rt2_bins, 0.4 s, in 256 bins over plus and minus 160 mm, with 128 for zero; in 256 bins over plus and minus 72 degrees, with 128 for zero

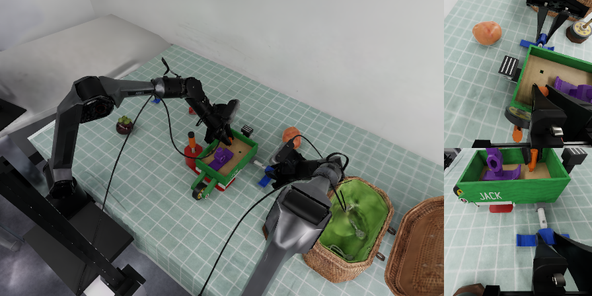R 439 -139 49, 2 71 -71, 100 -2 0, 25. L 427 23 99, 17 -55 -82, -96 -28 -1, 16. Camera -67 -331 826, 49 38 -79, 61 -79 -1

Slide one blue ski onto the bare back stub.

0 128 128 128 128 128 128 219 128 128 128 128 128 128 237
